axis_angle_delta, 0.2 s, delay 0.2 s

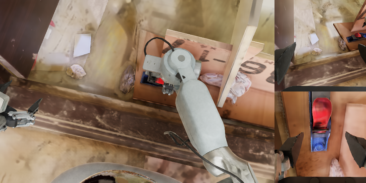R 488 -29 104, 14 4 -99, 99 -2 14, 64. L 292 329 413, 77 -23 -60, -26 -96 4, 92. Camera 123 -5 1477, 21 5 -98, 23 -97 0

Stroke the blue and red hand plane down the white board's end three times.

right position: 0.1 -0.1 -5.2; rotation: -0.19 0.98 -0.04 3.1; gripper: 5.9
